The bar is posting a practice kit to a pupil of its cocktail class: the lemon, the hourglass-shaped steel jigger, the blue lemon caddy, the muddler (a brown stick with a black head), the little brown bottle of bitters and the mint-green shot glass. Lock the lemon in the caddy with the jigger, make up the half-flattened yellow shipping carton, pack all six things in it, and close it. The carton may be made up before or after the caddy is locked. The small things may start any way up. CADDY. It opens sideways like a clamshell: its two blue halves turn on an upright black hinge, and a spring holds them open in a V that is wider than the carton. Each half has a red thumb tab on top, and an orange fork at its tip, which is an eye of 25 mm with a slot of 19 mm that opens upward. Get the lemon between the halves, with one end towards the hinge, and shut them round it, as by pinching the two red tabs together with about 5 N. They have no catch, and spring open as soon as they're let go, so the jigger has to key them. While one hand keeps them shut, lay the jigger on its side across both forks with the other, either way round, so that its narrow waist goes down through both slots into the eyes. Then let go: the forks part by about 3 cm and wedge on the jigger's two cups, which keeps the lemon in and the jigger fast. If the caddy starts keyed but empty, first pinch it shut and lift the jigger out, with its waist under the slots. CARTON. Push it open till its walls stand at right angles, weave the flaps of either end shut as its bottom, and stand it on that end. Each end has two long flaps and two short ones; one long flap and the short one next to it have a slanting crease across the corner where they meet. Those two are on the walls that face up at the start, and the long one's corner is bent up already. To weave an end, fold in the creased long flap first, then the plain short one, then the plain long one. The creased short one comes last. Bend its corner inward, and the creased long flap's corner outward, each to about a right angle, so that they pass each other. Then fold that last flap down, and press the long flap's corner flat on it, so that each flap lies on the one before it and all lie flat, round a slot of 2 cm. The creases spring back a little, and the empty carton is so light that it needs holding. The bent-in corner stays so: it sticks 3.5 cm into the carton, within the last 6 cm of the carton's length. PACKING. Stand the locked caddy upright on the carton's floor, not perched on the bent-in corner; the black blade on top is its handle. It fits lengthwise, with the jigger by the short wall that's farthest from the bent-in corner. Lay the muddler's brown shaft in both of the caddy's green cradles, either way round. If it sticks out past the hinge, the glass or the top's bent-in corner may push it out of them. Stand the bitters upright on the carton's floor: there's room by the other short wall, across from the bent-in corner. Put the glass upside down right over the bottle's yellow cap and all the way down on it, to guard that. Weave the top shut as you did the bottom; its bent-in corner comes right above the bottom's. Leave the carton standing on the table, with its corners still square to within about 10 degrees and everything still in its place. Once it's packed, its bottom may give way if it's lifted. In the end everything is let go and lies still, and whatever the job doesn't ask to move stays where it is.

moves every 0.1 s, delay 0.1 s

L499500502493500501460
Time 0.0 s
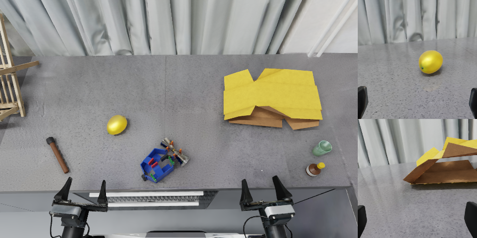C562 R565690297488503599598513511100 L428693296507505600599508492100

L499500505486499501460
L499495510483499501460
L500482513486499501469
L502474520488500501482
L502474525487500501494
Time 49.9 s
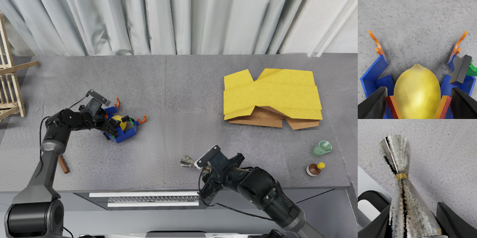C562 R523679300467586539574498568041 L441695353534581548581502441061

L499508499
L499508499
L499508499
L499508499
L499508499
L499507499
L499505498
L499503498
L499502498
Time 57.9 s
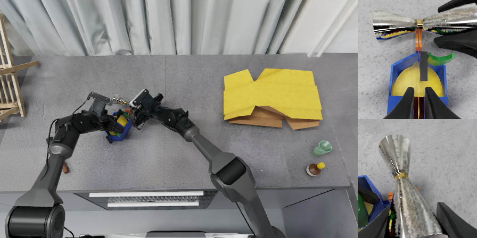C562 R458703371432553550559500581041 L442696353525582552590500457009

R499448494506500508490
R500448495506501508490
R500448495505501508490
R500448495505501508490
R500447495506501507490
R500447495506501507490
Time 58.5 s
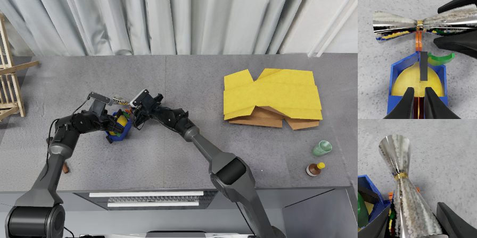C562 R458703371431553550559500581041 L442696353525582552590500457009

R500447495506500508490
R499447494506500508490
R499447494506500508490
R499447495506500508490
R499447495506500508490
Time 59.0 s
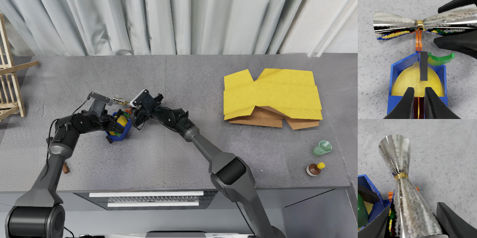C562 R458704371432553550559500581041 L442696353525582552590500457009

R499447494506501508490
R498448493506502509490
R498453494506503508490
R497457495507503508490
R497458495506502508490
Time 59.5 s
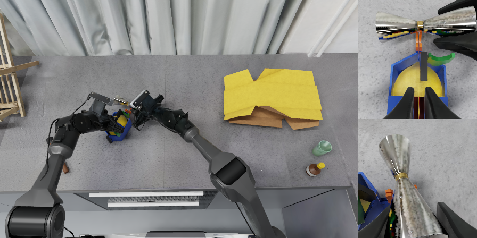C562 R458705372433553551561500580041 L442696353525582552590500457009

R498460495506501508490
R497462495506501507490
R497464495506500507490
R497465496505500507490
R497466496505500507490
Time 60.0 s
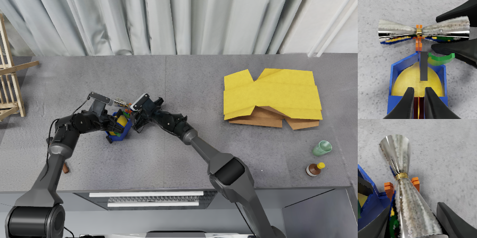C562 R458710371432553552561500580041 L442696353525582552590500457009

R497466496505500507490
R497466496505500507490
R497466496504500506490
R497464496504500505490
R498463496504500505490
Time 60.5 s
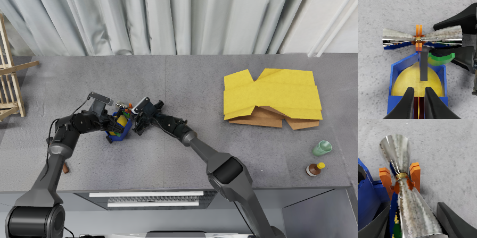C562 R458715371433553552561500579041 L442696353525582552590500457009

R497459496504500506490
R497461496504500505490
R497463495503500505490
R497466495503500505490
R497468495503499504490
